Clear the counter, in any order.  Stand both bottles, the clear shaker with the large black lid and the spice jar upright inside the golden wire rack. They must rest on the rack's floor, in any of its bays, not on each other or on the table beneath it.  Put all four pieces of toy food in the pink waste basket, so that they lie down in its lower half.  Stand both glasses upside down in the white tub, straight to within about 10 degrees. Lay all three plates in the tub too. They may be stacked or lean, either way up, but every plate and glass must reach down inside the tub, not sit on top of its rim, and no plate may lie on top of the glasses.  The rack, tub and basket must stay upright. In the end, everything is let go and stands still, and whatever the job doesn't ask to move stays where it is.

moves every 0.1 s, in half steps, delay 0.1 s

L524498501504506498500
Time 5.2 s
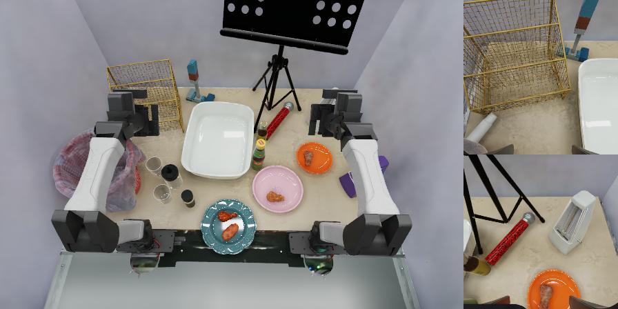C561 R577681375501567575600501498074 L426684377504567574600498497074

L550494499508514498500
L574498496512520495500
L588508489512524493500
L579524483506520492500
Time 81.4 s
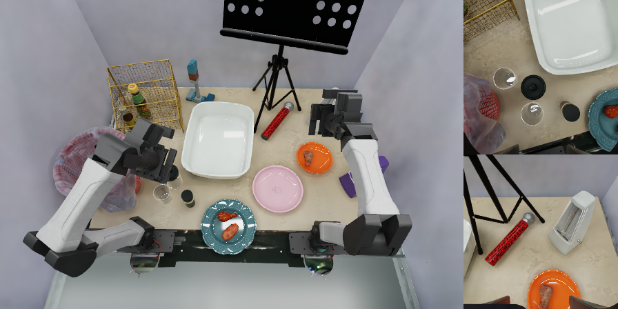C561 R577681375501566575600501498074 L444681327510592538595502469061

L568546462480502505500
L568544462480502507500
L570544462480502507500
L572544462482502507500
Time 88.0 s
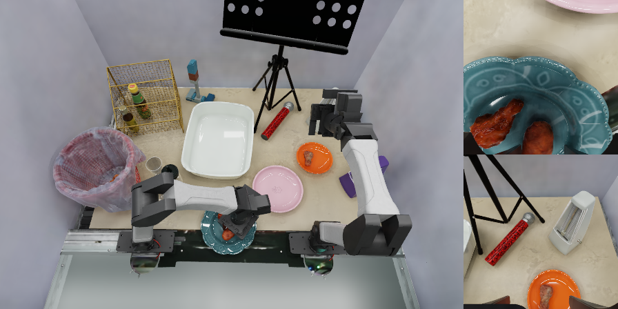C561 R577681375501566575600501498074 L499735296501600500581499441054

L497504510
L497500510
L497500510
L497500510
L499500510
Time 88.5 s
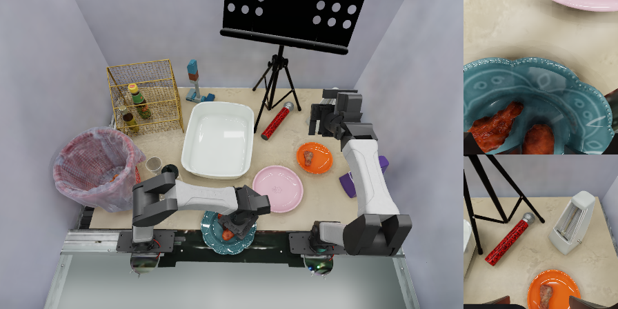C561 R577681375501566575600501498074 L498736296501600500580499441054

L500500506
L500498504
hold
hold
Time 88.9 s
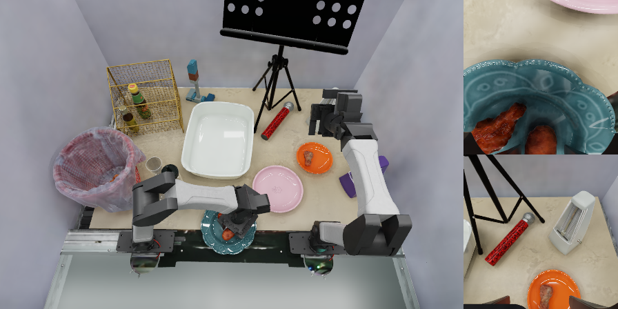C561 R577681375501566575600501498074 L498736296501600500580499440054

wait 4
L502500502500500500460
L502498502500500500460
L502498502500500500460
L502500502500500500465
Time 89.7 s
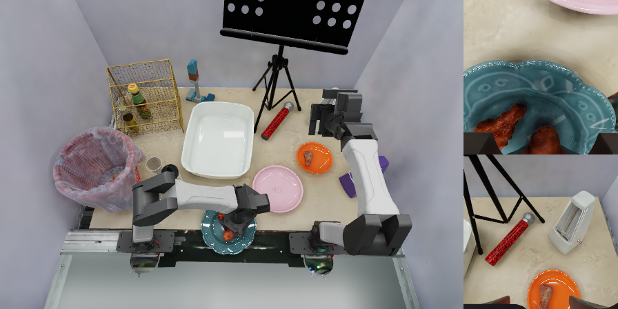C561 R577681375501566575600501498074 L498736297501600500580499440035

L502498500500500500465
L502498500500500500465
L508476502500500496490
L512452503502500494490
L506418508504498492490
L507388516505496486490
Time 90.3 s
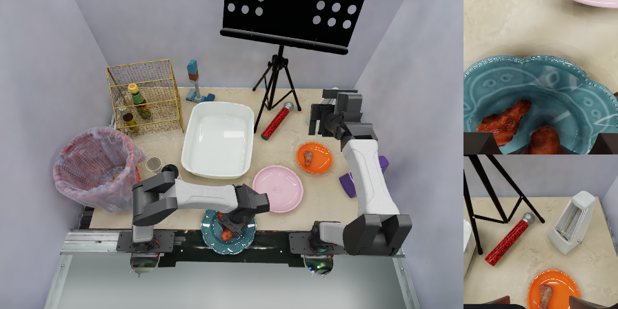C561 R577681375501566575600501498074 L496736297498600500580501440035

L488374531511492479490
L470374544517488477490
L445388553519486481490
L431400560523484483490
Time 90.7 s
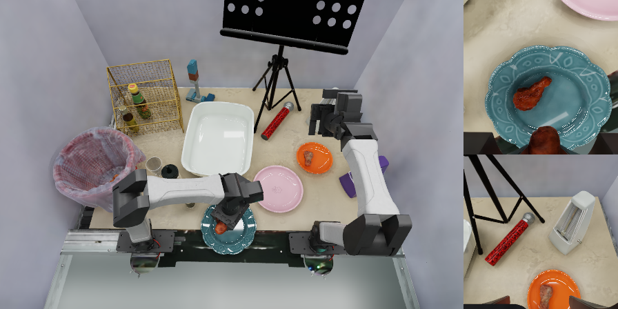C561 R577681375501566575600501498074 L490718300501600502583500445035

L419414563523484487490
L407424559524484491490
L413436553522486493490
L423444547522488495490
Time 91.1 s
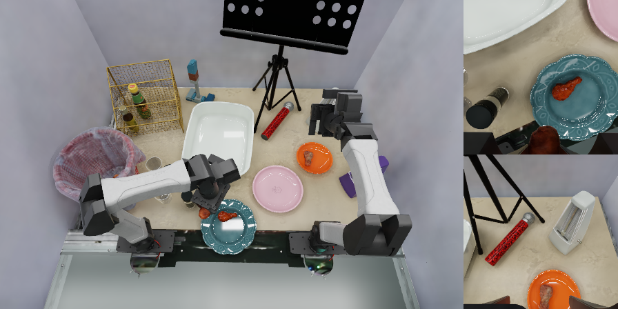C561 R577681375501566575600501498074 L477704310506599512589500455035

L430452540520490495490
L430454538518490497490
L426452536518490495490
L428452536520490495490
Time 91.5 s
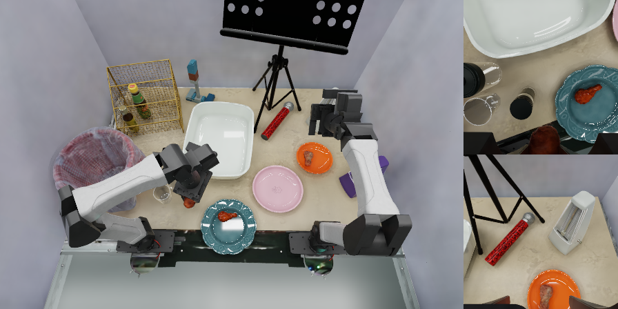C561 R577681375501566575600501498074 L467697316507598519592501462035

L430448536522492495490
L430446536522492495490
L432442536522492495490
L432438536524492495490
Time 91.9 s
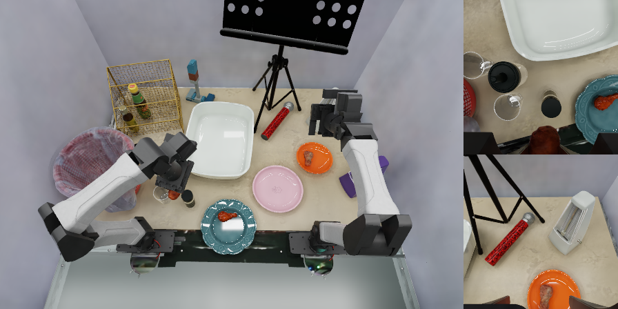C561 R577681375501566575600501498074 L453691322506596527596503471035

L432436534524492495490
L432438532524492495490
L432438530524494497490
L431438526524494497490
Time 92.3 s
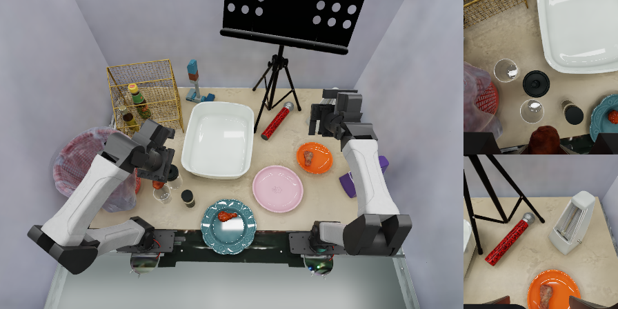C561 R577681375501566575600501498074 L441684328503593536598504482035

L435438524522496497490
L435440520522496495490
L435440518522498495490
L437442516522498497490
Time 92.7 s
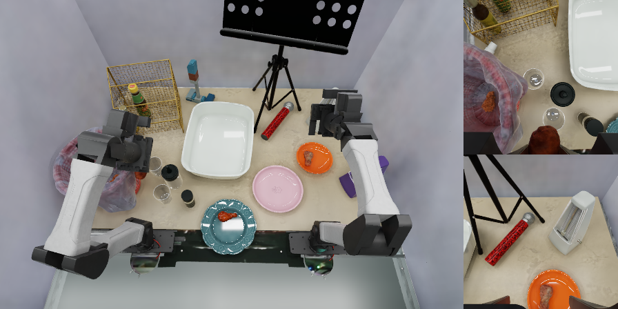C561 R577681375501566575600501498074 L428676333499590544600504493035

L439446518524500499490
L437452518522498499490
L437456522522498499490
L433460526524500499490
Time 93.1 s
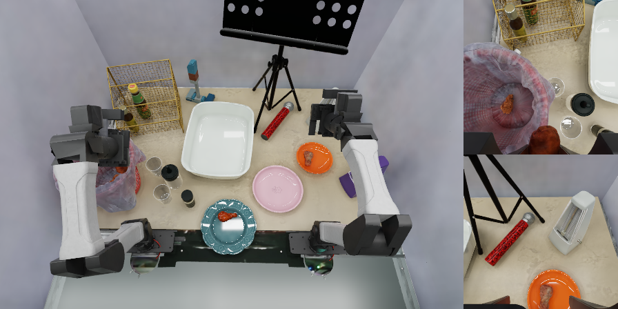C561 R577681375501566575600501498074 L415671336495586551600503504035

L431466528524500499490
L433470528522500499490
L435476528522500501490
L433482528522500501490
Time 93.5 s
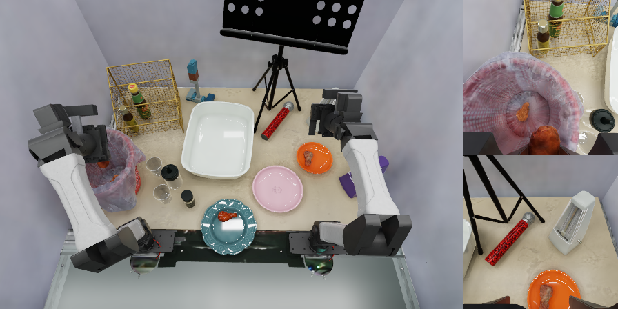C561 R577681375501566575600501498074 L402668339492582557599502512035

L445486523520500501490
L455508521516502499490
L463528518514502497490
L485560511502504492490
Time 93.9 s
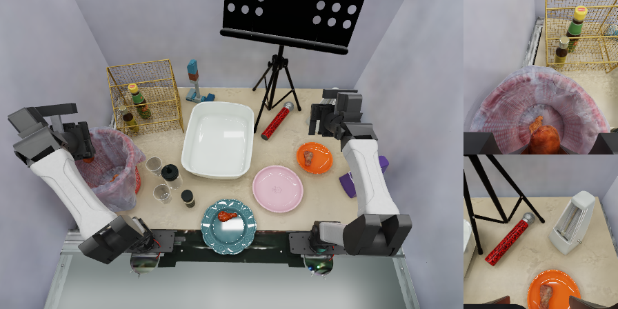C561 R577681375501566575600501498074 L389669343488575565598501518035

L504574506493506490490
L514570505491506490490
L516568505490504493490
L516572505490502493490
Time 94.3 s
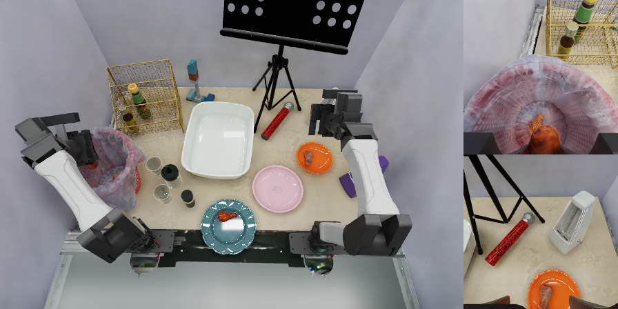C561 R577681375501566575600501498074 L387681344492578562598496518035

L518576503485502491490
L516580501488500493490
L514582503490500495490
L516584501490500493490
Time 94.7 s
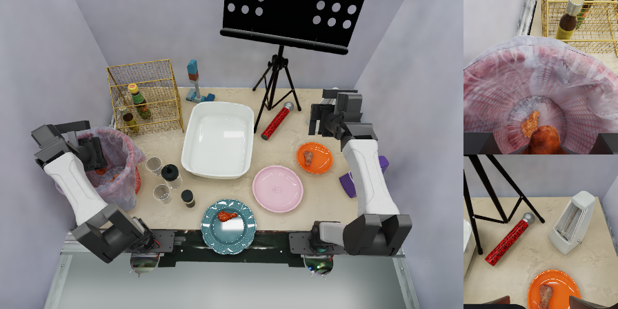C561 R577681375501566575600501498074 L388693344496582557599494516035

L516582501492500492490
L516582501492498492490
L518582501492498492490
L518580501492500494490
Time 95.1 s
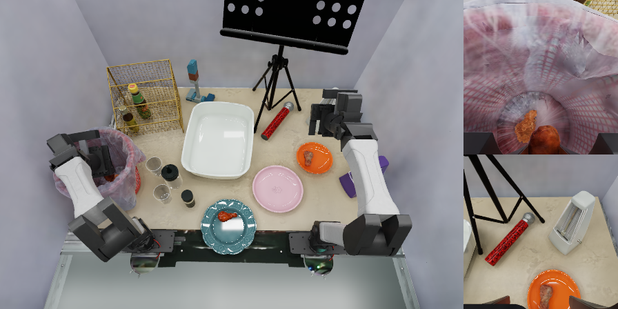C561 R577681375501566575600501498074 L390709345499584554598491516035

L516570499494500494490
L516558499494500494490
L514546501496498496490
L512528501
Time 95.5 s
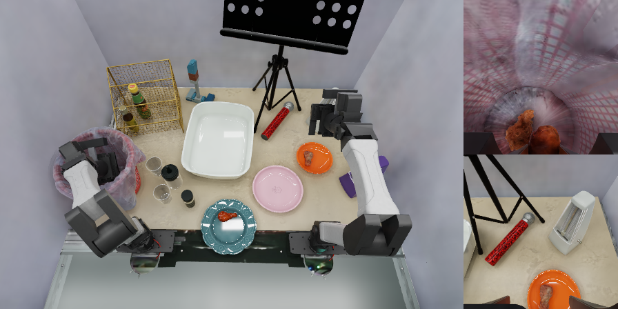C561 R577681375501566575600501498074 L391721344502586551598489516035

L512524499
L510522503498500498490
L510524503
L510522501
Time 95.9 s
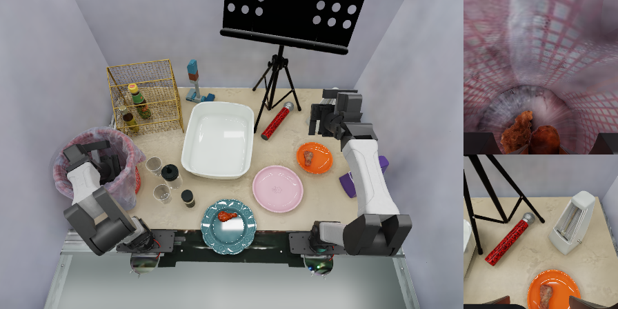C561 R577681375501566575600501498074 L391725344502586551598488516035

L510520501498500498490
L510518501
L510518501496500496490
L510514501
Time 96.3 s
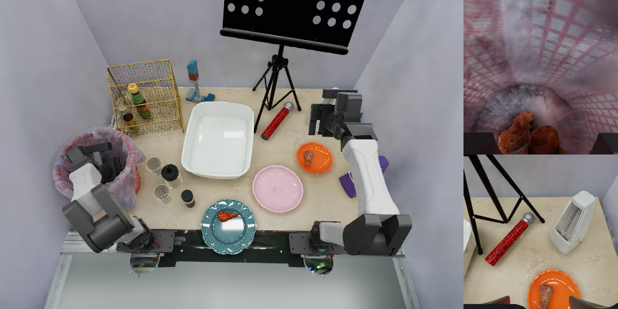C561 R577681375501566575600501498074 L392728344503587550598487516035

L510508503
L508504506
L508502504
L508502504
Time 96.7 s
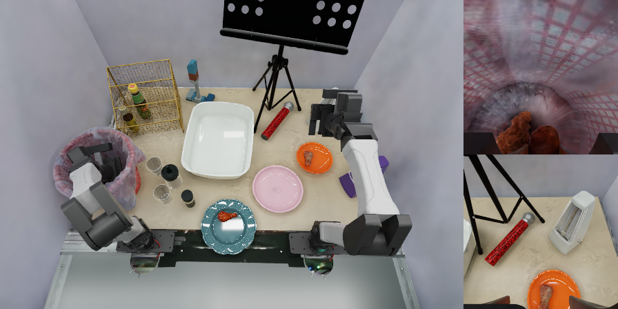C561 R577681375501566575600501498074 L392729344504587549598487516035

L508502504
L508502504
L508502504
L508502504
L506502502
hold
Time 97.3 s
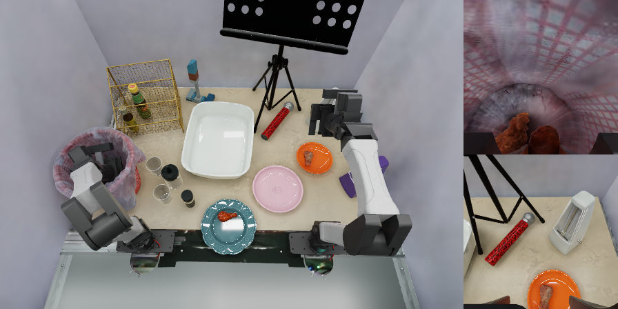C561 R577681375501566575600501498074 L393729345504587549598486516035

hold
hold
hold
L500498500502500502520
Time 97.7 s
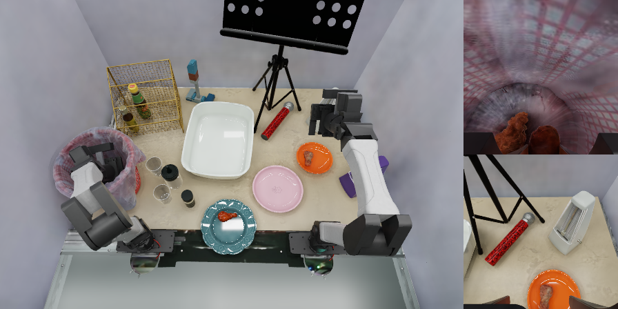C561 R577681375501566575600501498074 L393730345504587549598486517035

L500498500502500502520
L500498500500500500519
L498496500
L496470500502500504500
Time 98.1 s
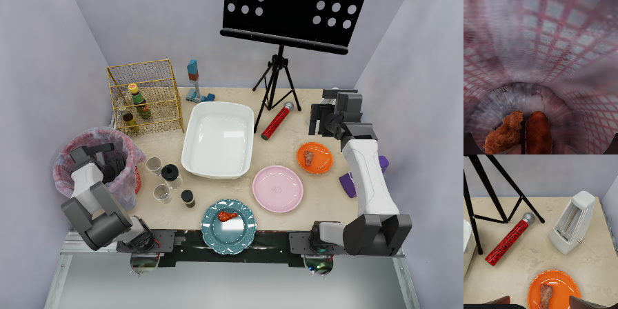C561 R577681375501566575600501498074 L393730344504587549598486517055

L494444500504500504500
L484400505511500509500
L469362520519500517500
L465344522521500519500
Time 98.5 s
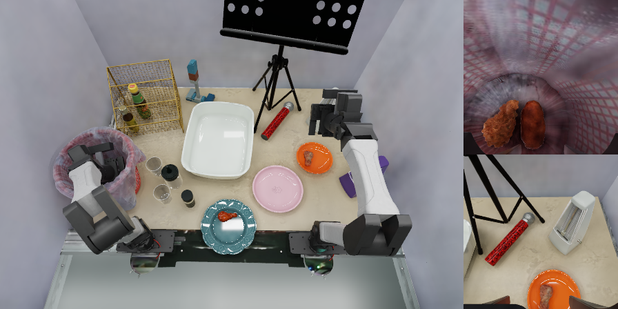C561 R577681375501566575600501498074 L395724342506589546597485517055

L467346516519500519500
L467350510519500519500
L468350506521500519500
L470350504527500520500
